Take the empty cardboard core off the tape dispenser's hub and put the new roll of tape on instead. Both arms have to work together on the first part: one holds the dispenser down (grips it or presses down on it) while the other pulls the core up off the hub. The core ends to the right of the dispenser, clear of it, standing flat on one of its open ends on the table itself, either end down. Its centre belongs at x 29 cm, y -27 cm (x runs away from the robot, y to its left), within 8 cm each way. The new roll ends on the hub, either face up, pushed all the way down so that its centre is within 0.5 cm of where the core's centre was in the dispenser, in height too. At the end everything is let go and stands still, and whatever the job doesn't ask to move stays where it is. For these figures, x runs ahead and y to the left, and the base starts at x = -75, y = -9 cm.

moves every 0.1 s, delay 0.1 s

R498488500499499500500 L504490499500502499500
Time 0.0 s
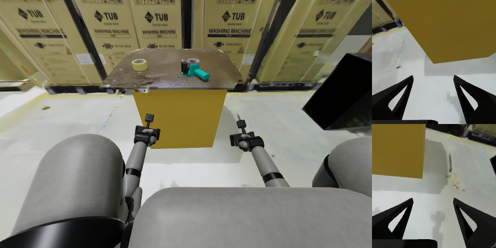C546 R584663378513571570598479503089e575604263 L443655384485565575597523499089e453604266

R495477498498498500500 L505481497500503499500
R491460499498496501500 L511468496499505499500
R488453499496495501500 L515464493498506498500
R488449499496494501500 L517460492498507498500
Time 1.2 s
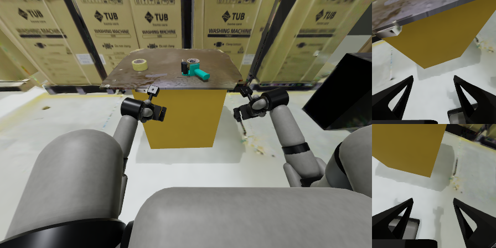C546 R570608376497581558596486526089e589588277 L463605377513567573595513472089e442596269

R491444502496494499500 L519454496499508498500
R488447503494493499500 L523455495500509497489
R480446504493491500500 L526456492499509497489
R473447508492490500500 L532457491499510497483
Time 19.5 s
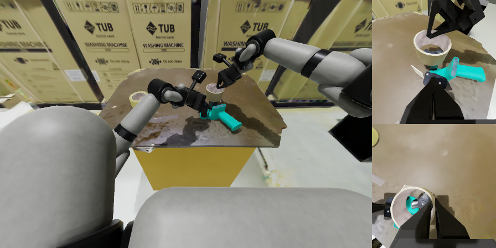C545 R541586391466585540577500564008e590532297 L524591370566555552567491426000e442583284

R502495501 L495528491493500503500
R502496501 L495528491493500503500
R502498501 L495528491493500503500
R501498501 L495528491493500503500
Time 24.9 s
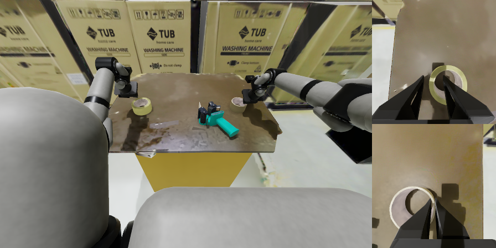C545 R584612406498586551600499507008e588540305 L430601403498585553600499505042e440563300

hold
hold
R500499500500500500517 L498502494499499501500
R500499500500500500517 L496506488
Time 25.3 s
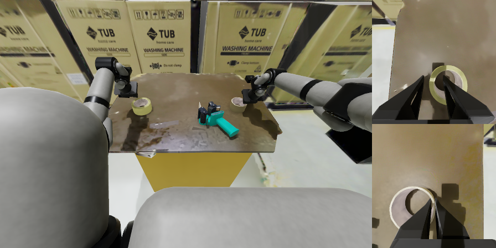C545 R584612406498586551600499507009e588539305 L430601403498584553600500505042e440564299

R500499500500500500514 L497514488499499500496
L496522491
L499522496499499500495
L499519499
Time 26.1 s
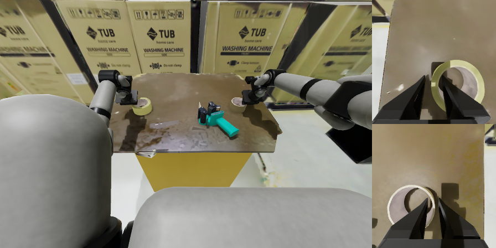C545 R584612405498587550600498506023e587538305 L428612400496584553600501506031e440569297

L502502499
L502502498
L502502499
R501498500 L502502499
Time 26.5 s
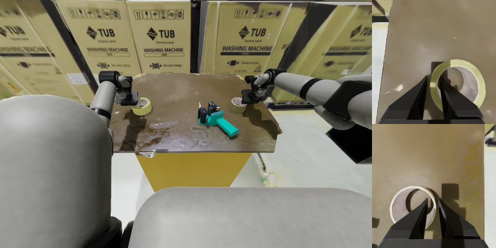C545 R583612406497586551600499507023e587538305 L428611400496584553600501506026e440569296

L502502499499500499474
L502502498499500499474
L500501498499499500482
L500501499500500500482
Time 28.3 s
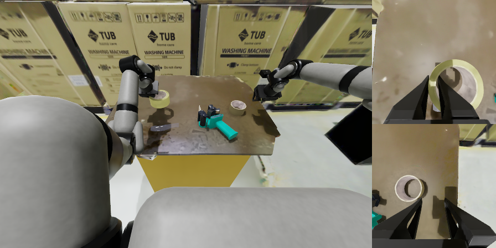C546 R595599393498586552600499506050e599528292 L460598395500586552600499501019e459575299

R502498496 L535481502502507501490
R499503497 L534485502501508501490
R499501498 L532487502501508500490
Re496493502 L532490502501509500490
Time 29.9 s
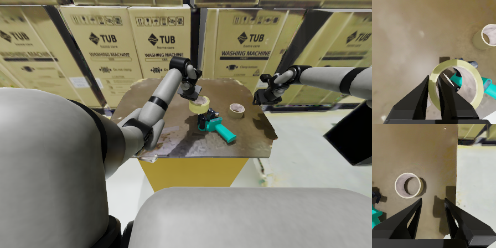C546 R597605392498587550600499506050e598526293 L514602395525586544587500450019e469567306

L536488504502510499490
L530486506503509500490
L527488505503508500490e506476507
L521488504503506499490
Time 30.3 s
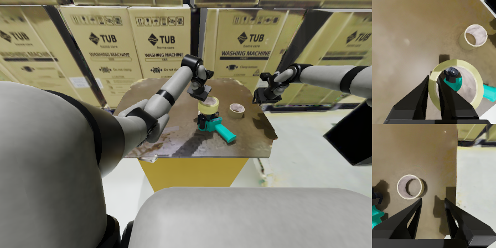C546 R596603393497586551600499506050e598526293 L527602395531587539579499439019e472561308

R501501499 L514492505503504499490
L509498505503503500490
Re495494501 L509501503502502500490
Re495493501 L507498503
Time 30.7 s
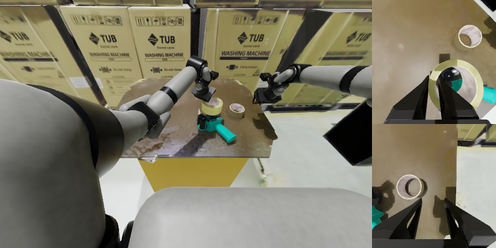C546 R596605392497587550600500506050e597526293 L530604395532586539577500436019e473559309

R500497501 L506498503
R500496502 L503500503e498493501
R501497501 L503502502e498494501
R501498500 L499499504
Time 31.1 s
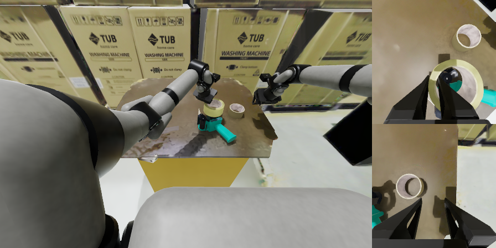C546 R596604392497587550600500506050e597525294 L533608393534586537576498435019e474559309

L496496508
L497495507
L498495505
L499494505
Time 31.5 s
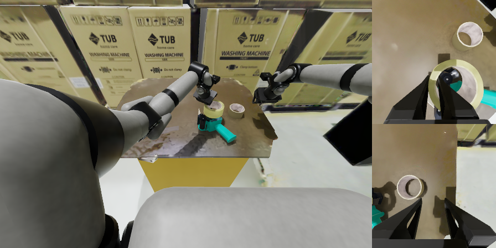C546 R596604393497586550600499506050e596525294 L532608394534586538576499436019e474558309

L499493505
L499493504
L499492504
L499494504
L500494503
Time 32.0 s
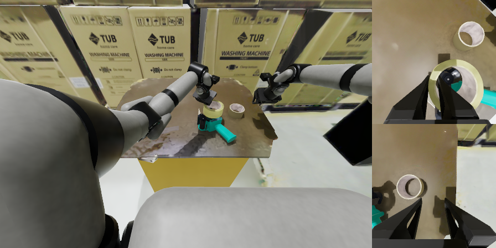C546 R596604393497586550600499506050e596525294 L532608395533586539577499436019e474558309

L500495502
L500497501
L500498500
hold
hold
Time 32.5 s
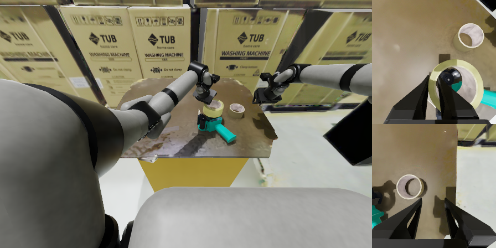C546 R596604393497586550600499506050e596525294 L532607395534585540577500436019e473558309

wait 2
L499501499500501499490
L499502498499502499490
L499506497
L500508497
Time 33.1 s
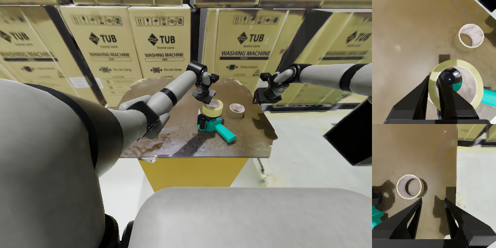C546 R596604393497586550600499506050e596525294 L531607395534585540576500435019e472558309

L500509499
L500511499
L500512497
L501512497
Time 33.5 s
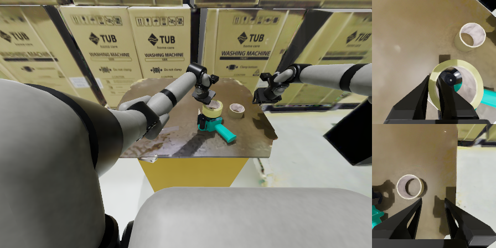C546 R596604393497586550600499506050e596525294 L531609396535585540576500435019e472558309

L500512497
L500513498
L499514497
L498511498
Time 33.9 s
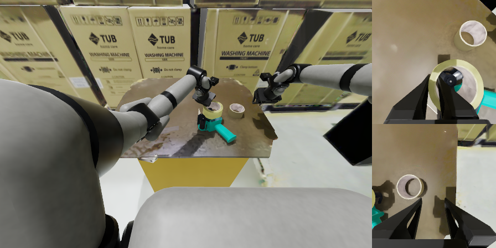C546 R596604393497586550600499506050e596525294 L532612396535585540575500434019e473559308

L500506498
L500504498
L500503498
L500503498
L500503498
L500503498
L500502499
hold
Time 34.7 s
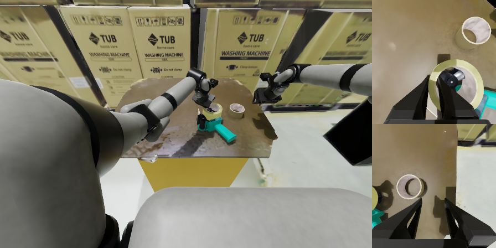C546 R596604393497586550600499506050e596525294 L531613395535585539576499435019e473560308

hold
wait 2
L500499500500500500514
L500499500500500500508
L500499499500500500507
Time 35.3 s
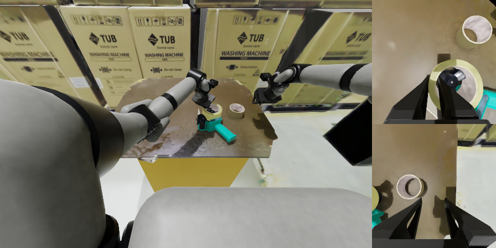C546 R596604393497586550600499506050e596525294 L531613395535585539576499435026e473560308

hold
hold
hold
L500491500
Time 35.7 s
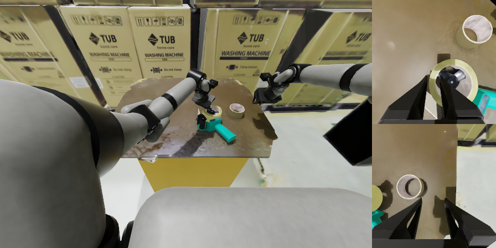C546 R596604393497586550600499506050e596525294 L531614395535585539576499435026e473560308

L501482500
L503478496500500500520
L505475494501500500520
L510485488502499500539
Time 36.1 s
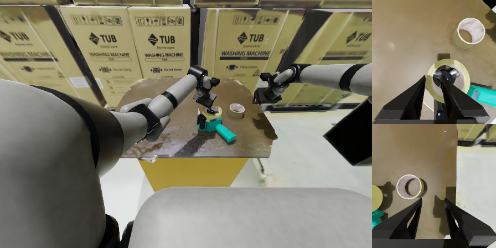C546 R596604393497586550600499506050e596525294 L534608393535585539575499434044e473561308

L512496484501498500530
L510510484499499500525
L508512489499500499511
L502511495500500500505
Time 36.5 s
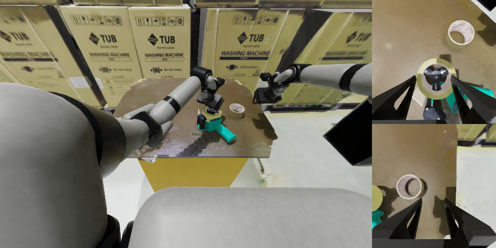C546 R596604393497586550600499506050e596525294 L537609388534585540576500435081e473565306

L501512497
L497513498
L494514497
L491519495
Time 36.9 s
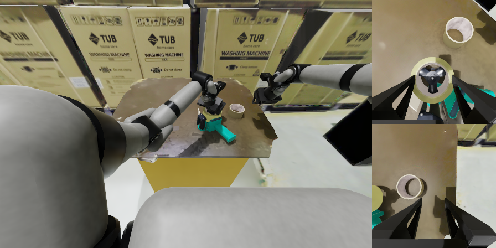C546 R596604393497586550600499506050e596525294 L538612387536584541575500434081e473568305

L490522494
L489520494
L489519494497498502500
L492512496497498502500
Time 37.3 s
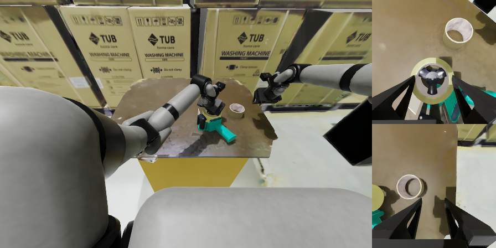C546 R596604393497586550600499506050e596525294 L539612387537582543575500434081e472569305

L495505498497499502500
L496497500496499502500
L498490502497499502500
L496477500
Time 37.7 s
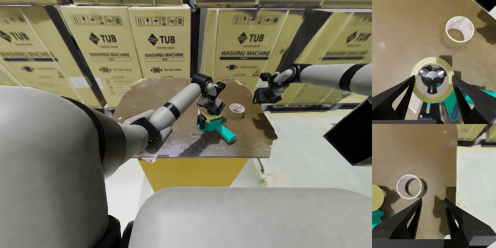C546 R596604393497586550600499506050e596525294 L538612387535585541576500434081e472568305

L495466497501499499500
L490461491505500497500e488513493
L481469485506499496500
L480487484503498498500
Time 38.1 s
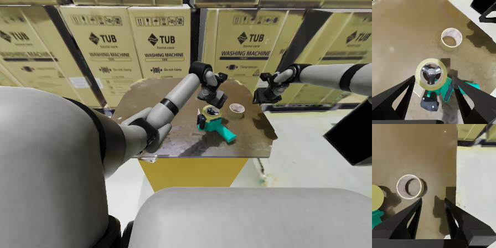C546 R596604393497586550600499506050e596525294 L536596383539580545575501434081e470570304

L483496488500499499500
L491496495
L495496500
L496499501
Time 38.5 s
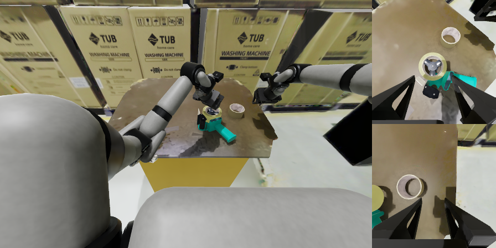C546 R596604393497586550600499506050e596525294 L532596380540580545575500434081e466575301

L497498501
L497498501
L497498500
L498498500
L499498501
L499499501
hold
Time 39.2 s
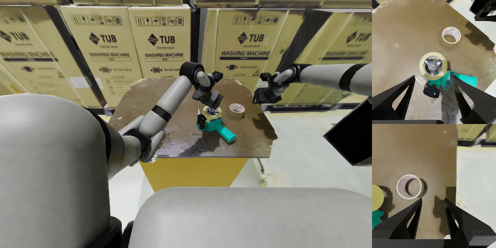C546 R596604393497586550600499506050e596525294 L532596380539580545575500434081e466575301

hold
hold
hold
hold
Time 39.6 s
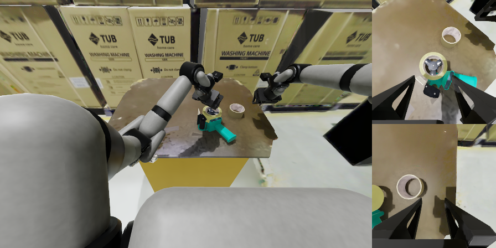C546 R596604393497586550600499506050e596525294 L532596380539580545575500434081e466575301

hold
hold
hold
hold
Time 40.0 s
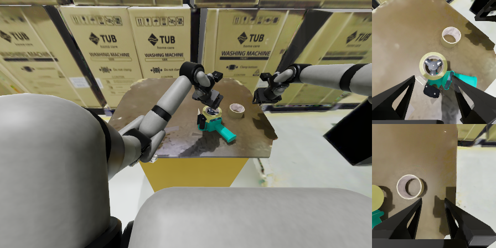C546 R596604393497586550600499506050e596525294 L532596380539580545576500434081e466575301

hold
hold
hold
hold
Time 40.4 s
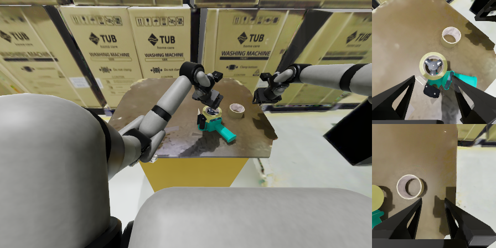C546 R596604393497586550600499506050e596525294 L532596380539580545576500434081e466575301

done
